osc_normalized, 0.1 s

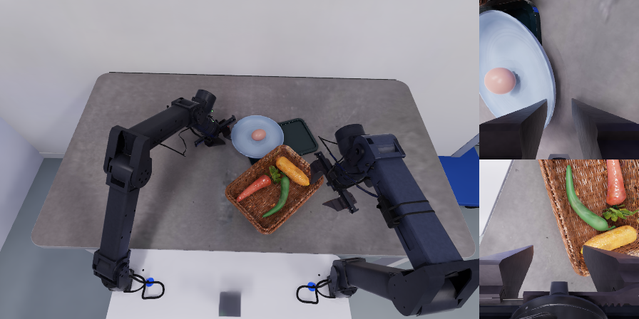R 211 -235 179, 7 24 -97, 88 44 17, 60. L 463 32 55, 17 -51 -84, -26 80 -54, 24. Camera -112 -18 858, 53 0 -85, 3 -100 1

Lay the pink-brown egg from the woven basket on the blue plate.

[0.000, 0.000, 0.000, 0.000, 0.000, 0.000, -0.36, -0.014, 0.042, 0.065, 0.000, 0.000, 0.000, 0.46]
